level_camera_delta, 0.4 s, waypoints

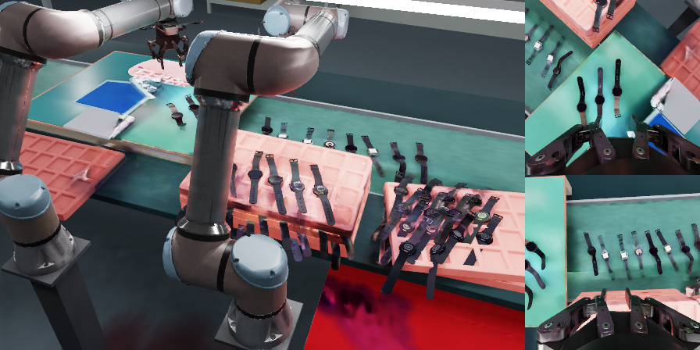R 79 681 1341, -1 100 -1, 92 0 -39, 41. L -325 681 1536, 0 100 0, -93 0 -38, 60. Camera 940, 0 61 79, 100 0 0

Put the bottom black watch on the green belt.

R500496499501500500499 L500500500500500499501
